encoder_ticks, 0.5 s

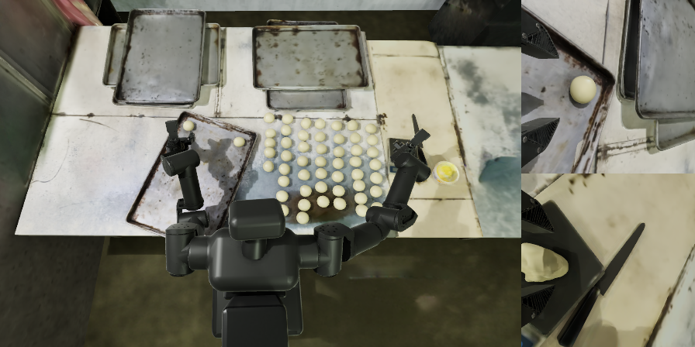R joints -36 -57 7 -51 -72 46 -29, 517 -757 73, 46 -49 -74, -73 -68 -1, 63. L joints -25 4 6 -116 -36 89 -37, 567 358 111, 72 9 -68, 11 -99 0, 72. Camera -33 -8 1274, 33 -1 -95, 0 -100 1
1641,1402,2123,1470,1226,2573,1722,63,1769,2094,2119,732,1644,3065,1624,72

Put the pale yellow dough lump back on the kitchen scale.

1926,1366,1851,1159,1024,2650,1490,76,1769,2094,2119,732,1644,3065,1624,72
